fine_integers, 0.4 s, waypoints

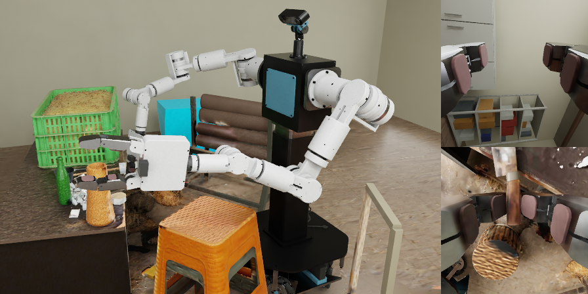R 629 -431 1, 19 2 -98, 18 -98 1, 21. L 968 401 498, 98 -12 13, -13 6 99, 101. Base. Camera 1112 1503 926, -42 -84 -34, -90 45 0
62907,-43086,86,-31111,-2819,-2957,2062,96800,40116,49811,11288,10515,11422,10103,0,0,0

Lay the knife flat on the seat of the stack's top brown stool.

63041,-43082,1958,-31115,-2830,-3003,2008,96797,40101,49810,11269,10521,11437,10113,2,0,2
